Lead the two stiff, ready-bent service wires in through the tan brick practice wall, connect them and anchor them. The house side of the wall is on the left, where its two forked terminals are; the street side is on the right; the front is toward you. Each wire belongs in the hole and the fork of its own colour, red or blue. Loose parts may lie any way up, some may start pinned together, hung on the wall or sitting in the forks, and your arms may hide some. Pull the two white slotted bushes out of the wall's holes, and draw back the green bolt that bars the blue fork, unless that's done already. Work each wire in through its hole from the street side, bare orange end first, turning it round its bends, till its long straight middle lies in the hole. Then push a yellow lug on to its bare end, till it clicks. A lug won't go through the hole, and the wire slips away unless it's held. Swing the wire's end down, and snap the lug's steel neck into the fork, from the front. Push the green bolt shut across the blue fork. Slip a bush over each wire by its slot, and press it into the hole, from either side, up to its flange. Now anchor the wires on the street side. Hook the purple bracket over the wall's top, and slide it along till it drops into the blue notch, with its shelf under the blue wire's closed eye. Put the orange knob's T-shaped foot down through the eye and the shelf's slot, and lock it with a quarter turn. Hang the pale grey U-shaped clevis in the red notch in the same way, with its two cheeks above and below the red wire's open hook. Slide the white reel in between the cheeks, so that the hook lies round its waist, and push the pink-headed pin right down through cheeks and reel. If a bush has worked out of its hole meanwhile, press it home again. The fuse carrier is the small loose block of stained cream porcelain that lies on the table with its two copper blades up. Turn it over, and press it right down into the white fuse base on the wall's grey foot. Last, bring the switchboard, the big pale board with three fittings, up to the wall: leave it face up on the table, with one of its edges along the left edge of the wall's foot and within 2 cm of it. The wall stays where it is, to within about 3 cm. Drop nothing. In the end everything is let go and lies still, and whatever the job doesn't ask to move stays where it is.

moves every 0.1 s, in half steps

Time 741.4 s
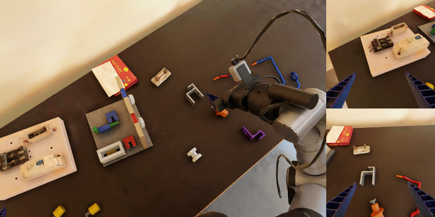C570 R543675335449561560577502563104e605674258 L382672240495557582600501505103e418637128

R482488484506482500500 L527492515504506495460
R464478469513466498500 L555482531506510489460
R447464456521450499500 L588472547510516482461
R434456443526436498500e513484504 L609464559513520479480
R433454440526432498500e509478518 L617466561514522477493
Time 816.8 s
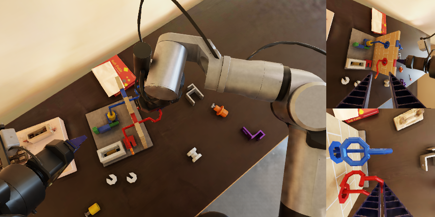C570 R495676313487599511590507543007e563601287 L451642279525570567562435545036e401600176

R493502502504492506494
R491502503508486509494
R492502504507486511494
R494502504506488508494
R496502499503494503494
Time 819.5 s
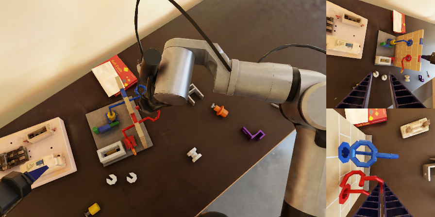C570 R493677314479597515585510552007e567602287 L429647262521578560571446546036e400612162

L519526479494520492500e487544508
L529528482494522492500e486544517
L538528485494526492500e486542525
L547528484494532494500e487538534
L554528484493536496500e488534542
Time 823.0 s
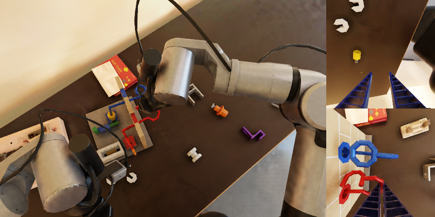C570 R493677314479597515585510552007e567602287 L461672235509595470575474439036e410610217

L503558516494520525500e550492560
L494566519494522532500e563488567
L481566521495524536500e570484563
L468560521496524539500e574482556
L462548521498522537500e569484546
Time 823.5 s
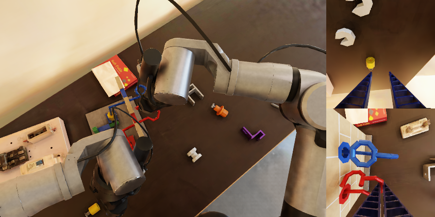C570 R493677314479597515585510552007e567602287 L457688240473590467565493425036e425607232

L462532521500518532500e557488533
L474516515500512519500e534492517
L489506507500504506500e513496506
hold
hold
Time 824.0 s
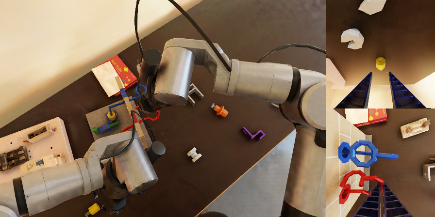C570 R493677314479597515585510552007e567602287 L452692242460586469560500420036e432605236

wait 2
L493514496500500500510
L487530489500500500510
L484534484500500500505
L484532484
L485528487
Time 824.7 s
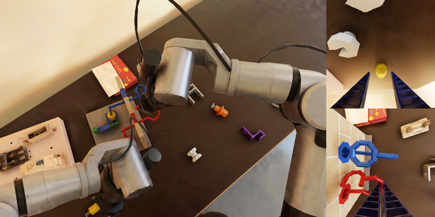C570 R493677314479597515585510552007e567602287 L449699240460587470560500420045e430608236

L485526487
L492516491
L497506495
hold
hold
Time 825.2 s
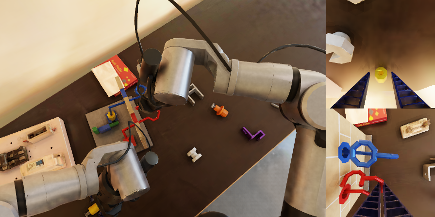C570 R493677314479597515585510552007e567602287 L448701239460587470560500420045e429609236

L501500498500500500460
L501500498500500500460
L500500500500500500470
L500500500500500500477
L500500500500500500477
L500500500500500500477
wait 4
L500478500
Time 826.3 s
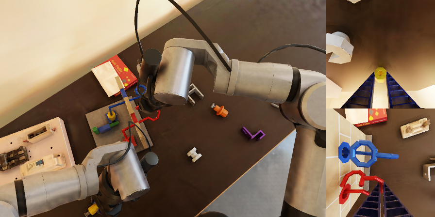C570 R493677314479597515585510552007e567602287 L448701239460586470560500420024e429609236

L500454500
L501450503
L501456503
L499474502
L499492502
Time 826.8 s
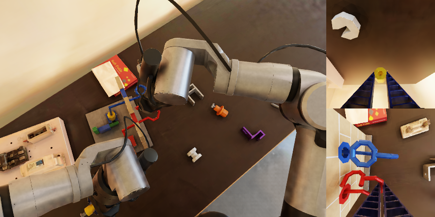C570 R493677314479597515585510552007e567602287 L448692239460587470560500420024e428604233

hold
hold
L507498498499498497490e496502499
L523500493498494487490e485508495
L546500488498488474490e470518488
L564492485499484464490e458528480
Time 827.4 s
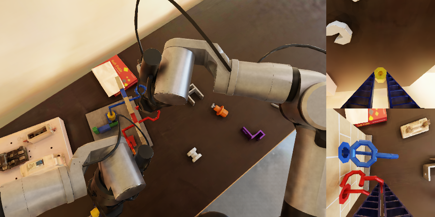C570 R493677314479597515585510552007e567602287 L455691237473590467564491424024e424607231

L574482486499480458490e450534473
L575470489498478453490e446538466
L572456492500474449490e442540458
L561444499501472450490e443538450
L549434503503472453490e446536445
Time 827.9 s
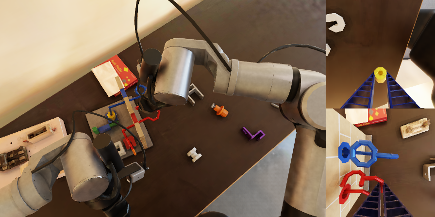C570 R493677314479597515585510552007e567602287 L472680235522591466569461439024e410616221

L534430507503472457490e451532442
L518430508506474462490e458526440
L510436509506476468490e465520445
L504446508506480477490e475514454
L499460504504486482490e482508465
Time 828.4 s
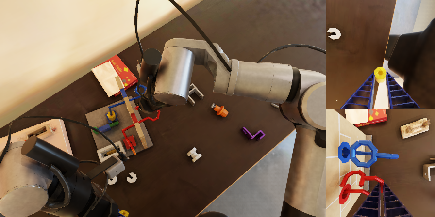C570 R493677314479597515585510552007e567602287 L476664236553582477566443451024e401622208

L497476501503492490490e490504478
L499490502e497502491
hold
hold
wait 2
L509506518500496494490e499514502
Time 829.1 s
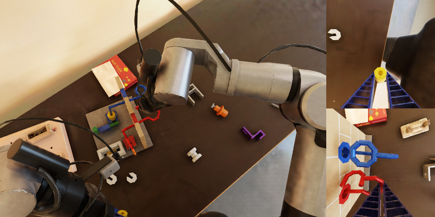C570 R493677314479597515585510552007e567602287 L476662237556580480565442452024e400624205

L525522559502482480490e501546511
L541544608505468466490e504588514
L538562636503456459490e511614510
L525574638501450458490e517622499
L507574616498452466490e519606487
